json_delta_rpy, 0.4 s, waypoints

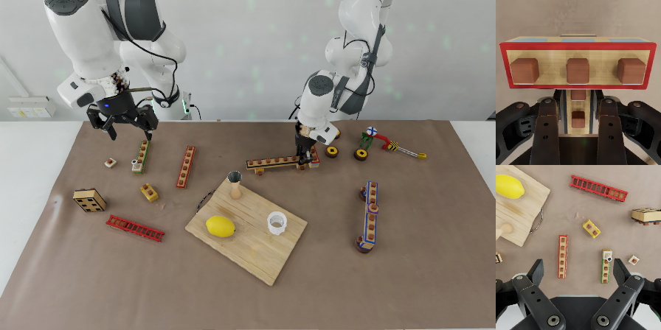R 549 -337 340, 0 -1 -100, -2 -100 1, 87. L 397 155 50, -2 -2 -100, 99 12 -2, 32. Camera 1043 -50 897, -59 1 -81, 1 100 1

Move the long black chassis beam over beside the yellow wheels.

{"left": {"position": {"x": -1.3, "y": 0.9, "z": -2.7}, "rotation": {"roll": 0.1, "pitch": 0.1, "yaw": 0.2}, "grip": 0.00}}
